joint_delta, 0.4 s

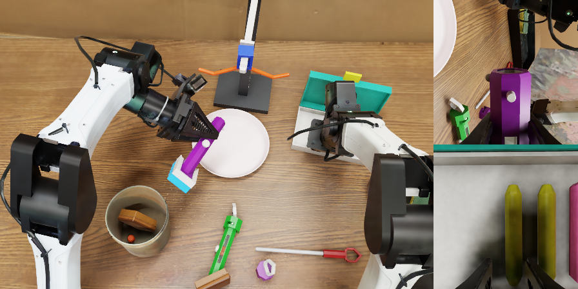R joints -1 115 72 -27 5 13, 442 -272 22, 37 -10 -93, -24 -97 1, 27. L joints -13 126 108 -75 63 5, 372 4 176, -24 -86 -45, -17 -42 89, 24. Camera -2 -2 867, 46 -1 -89, 1 -100 1

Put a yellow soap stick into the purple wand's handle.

R499502502500498495473 L500500500500500500476
